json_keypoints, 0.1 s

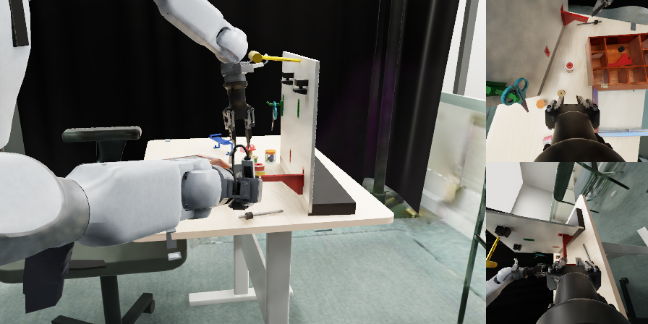R 520 142 67, 53 78 -34, -8 -35 -93, 29. L 535 480 74, 7 -20 -98, -96 -27 -1, 41. Camera 350 -734 406, 15 94 -30, 99 -15 0
{"right": {"points": [456.7, 48.4, 107.5, 521.8, 150.6, 89.6, 517.7, 133.3, 43.5]}, "left": {"points": [526.9, 503.4, 191.0, 505.7, 471.6, 73.2, 564.2, 487.7, 74.0]}}

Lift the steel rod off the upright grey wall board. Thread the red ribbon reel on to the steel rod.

{"right": {"points": [464.1, 49.0, 133.2, 514.0, 151.9, 89.1, 512.3, 123.5, 48.7]}, "left": {"points": [534.0, 473.5, 187.0, 512.3, 421.5, 75.5, 579.9, 440.3, 75.6]}}
